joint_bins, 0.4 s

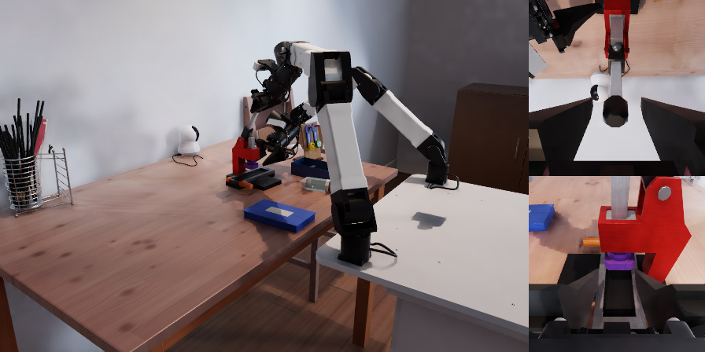R joints 13 141 104 -21 -57 -55, 493 -34 57, 9 89 -44, 100 -9 2, 43. L joints -41 122 126 -54 -24 -26, 469 7 239, 70 -6 -71, 8 100 -1, 45. Camera -343 1109 502, 55 -77 -33, -81 -58 1

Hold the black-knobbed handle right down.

128 133 134 128 128 128 129 128 128 128 128 128 128 133
